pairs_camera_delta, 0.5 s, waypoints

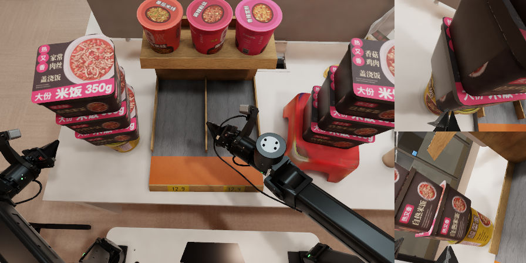R 34 -17 669, -74 -52 43, 47 6 88, 0. L -373 33 660, 32 -61 72, 86 -14 -50, 0. Camera 873, 0 -39 -92

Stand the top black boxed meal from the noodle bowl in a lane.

R: position x=-137 y=-90 z=-42 rotation rx=-6.5 ry=-22.9 rz=+0.8 | L: position x=-30 y=-109 z=-51 rotation rx=+3.6 ry=+16.8 rz=+5.1
